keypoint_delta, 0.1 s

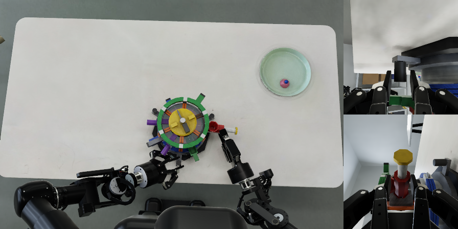R 167 1229 201, -38 0 92, 0 100 -1, 35. L 22 1310 112, 75 58 32, -39 0 92, 30. Camera 1358, 0 98 21, 100 0 0

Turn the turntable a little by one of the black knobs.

R509501479500496501500505500 L500500500498500504502500496
